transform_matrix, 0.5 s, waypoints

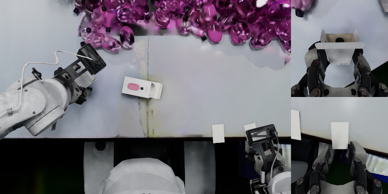R 93 -315 13, 36 10 -93, 25 -97 0, 39. L 279 185 55, 14 -15 -98, -78 -62 -1, 51. Camera 328 -5 863, -12 1 -99, -1 -100 -1
right matrix: 0.899 0.250 0.361 0.093 0.230 -0.968 0.097 -0.315 0.374 -0.004 -0.928 0.013; gripper: 0.039
left matrix: 0.607 -0.782 0.138 0.279 -0.767 -0.623 -0.154 0.185 0.207 -0.012 -0.978 0.055; gripper: 0.051

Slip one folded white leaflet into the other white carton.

right matrix: 0.898 0.251 0.361 0.093 0.231 -0.968 0.098 -0.315 0.374 -0.004 -0.927 0.013; gripper: 0.029
left matrix: 0.684 -0.628 0.372 0.258 -0.553 -0.778 -0.299 0.202 0.477 -0.001 -0.879 0.063; gripper: 0.047
